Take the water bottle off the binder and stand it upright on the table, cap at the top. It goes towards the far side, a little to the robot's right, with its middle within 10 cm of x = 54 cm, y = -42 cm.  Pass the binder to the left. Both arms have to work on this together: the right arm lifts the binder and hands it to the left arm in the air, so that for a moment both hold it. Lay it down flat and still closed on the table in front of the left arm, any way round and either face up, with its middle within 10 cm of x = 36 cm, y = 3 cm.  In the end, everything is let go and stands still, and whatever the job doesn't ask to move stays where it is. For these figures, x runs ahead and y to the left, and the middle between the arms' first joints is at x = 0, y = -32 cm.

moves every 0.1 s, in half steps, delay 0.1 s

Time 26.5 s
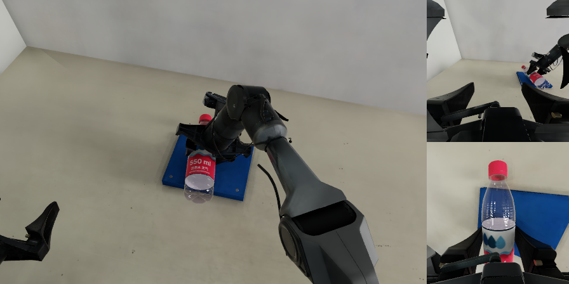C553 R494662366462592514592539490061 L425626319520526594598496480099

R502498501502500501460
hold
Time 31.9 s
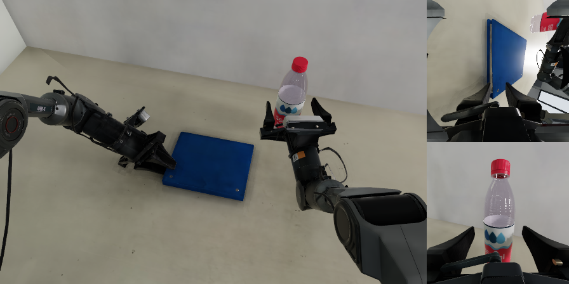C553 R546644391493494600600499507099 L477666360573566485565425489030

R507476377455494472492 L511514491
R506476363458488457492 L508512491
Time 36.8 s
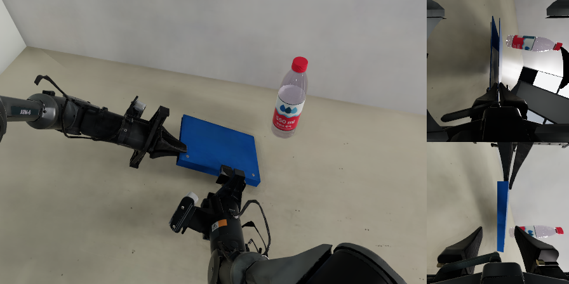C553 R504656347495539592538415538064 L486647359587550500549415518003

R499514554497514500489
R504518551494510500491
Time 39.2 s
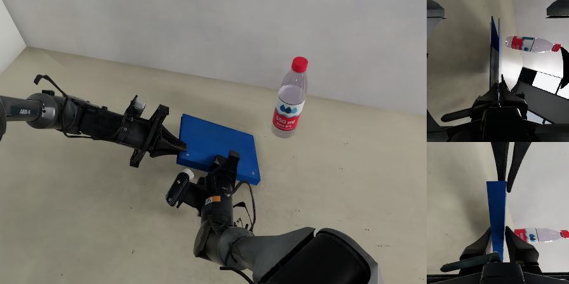C553 R503657358502538592540415534025 L486647360587549500548414519004

L498500499500500500509
L496498499499500502505
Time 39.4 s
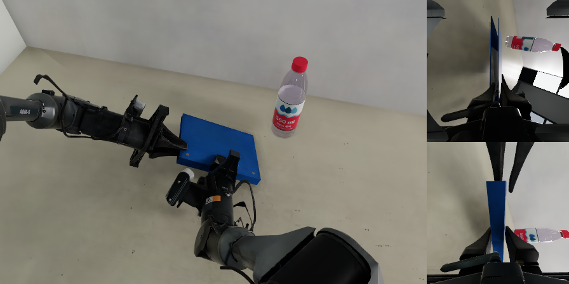C553 R503657358502538592541415534025 L486647360587549501549414518011

L486492498497498500505
L476490498
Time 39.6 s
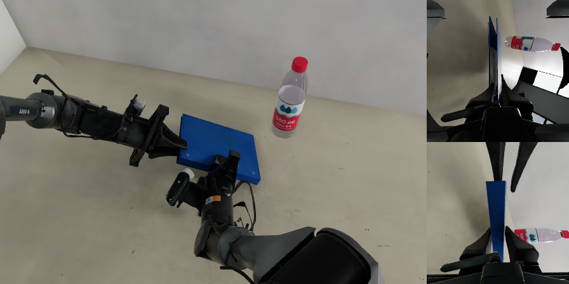C553 R503657358502538592540415534025 L486646360587550501549414517014

R501496498501500498490 L467484498496498499509
R501490498 L465478494493498496508
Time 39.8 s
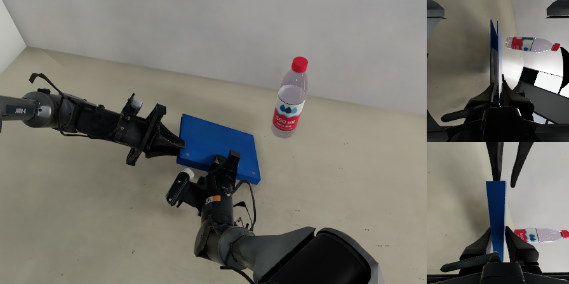C553 R503657358502538592541415534025 L484646360586551501550415517017

R501476498507500495490 L474466491491498492519
R501464498511500493490 L481460489489498491516
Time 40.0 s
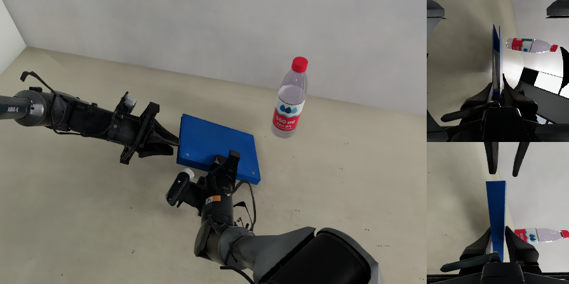C553 R503657358502538592541415534025 L481645360586551501550415518026

R501452498515500492490 L486458488488498490524
R500442497516498490490 L488456487487496491517
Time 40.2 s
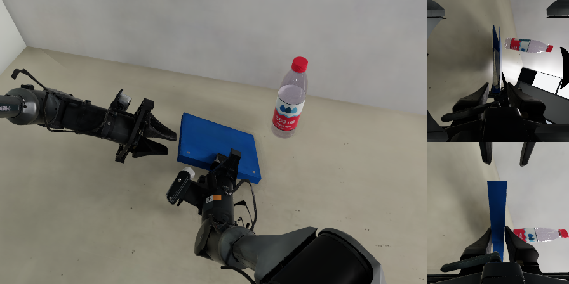C553 R504656359503537593541415533024 L479642360587549501548414519041

R494434500516492490478 L492452485488490490515
R493422505518488489479 L493448484489484488508
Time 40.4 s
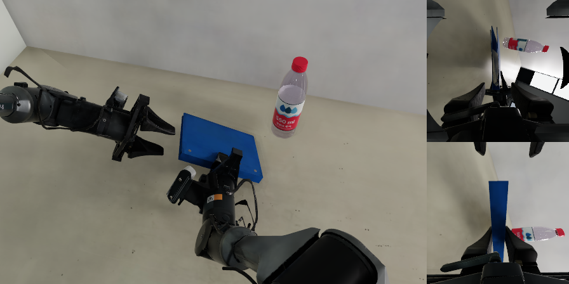C553 R505654358503536593541415532022 L478639359588548501547414521055

R491414511516482490480 L496448483490476487500
R487406515516474490480 L498444487493468486500
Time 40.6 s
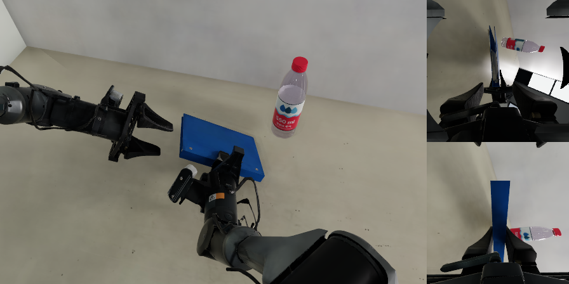C553 R505652358502537593541415533021 L477635358588546503544414524060

R483406517519476490480 L497454495493470489500
R483404517523480491490 L497466500494476492500
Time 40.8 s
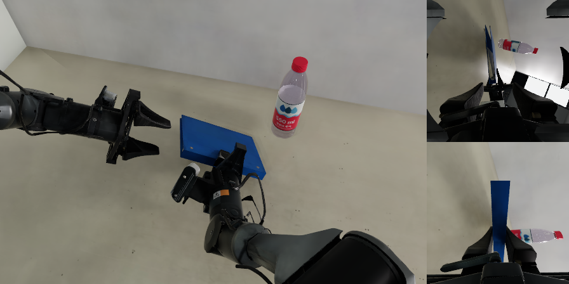C553 R505651358497539592539416537021 L477631356589544510540413528060

R484412515525486489490 L500480503495484493500
R486422514523490491490 L502488501495490493500
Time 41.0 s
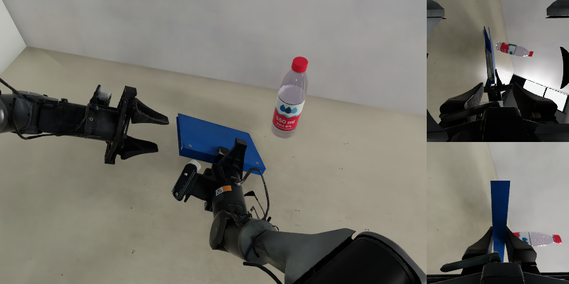C553 R505649358493539592538416539021 L477629356589544514538413530060

R487426512523492491490 L503492503497494495500
R488428514525494492490 L503492503495496496500
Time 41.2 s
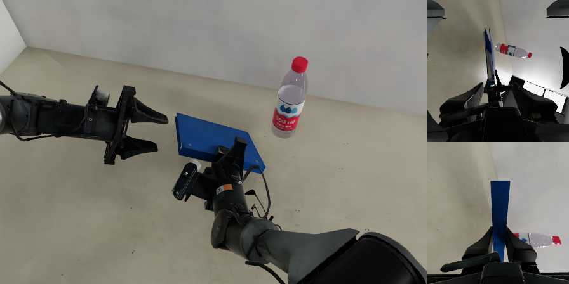C553 R505649358492540591537416540021 L476629356589543516537413532060

R490426512526494491490 L503492503495496496500
R491426513526494491490 L503492503497496495500
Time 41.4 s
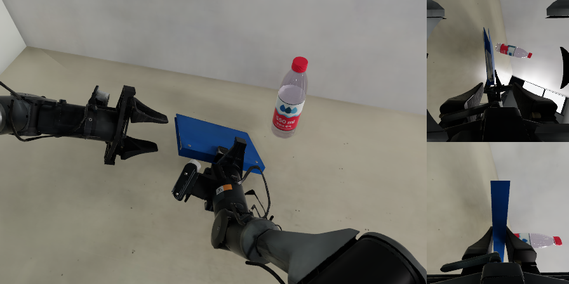C553 R504648358492540591537416540021 L476629356589543516537413532060

R492434512523496491490 L502492501
R495450509518498494490 L502494501
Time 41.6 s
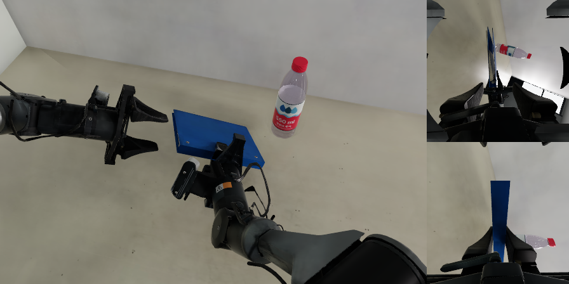C553 R504645359491536593535414537021 L476628357589542517536413533060

R496470507513500498490
R496486505
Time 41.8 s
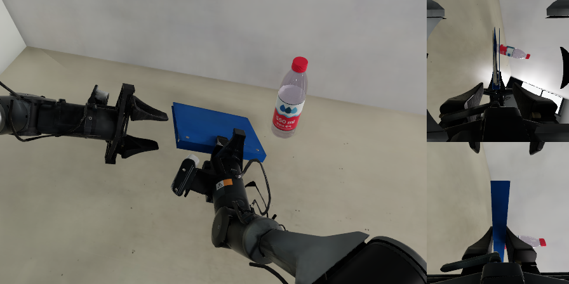C553 R504641360491532594533411533021 L477628357589542517535412533060

R496494502
R496498502
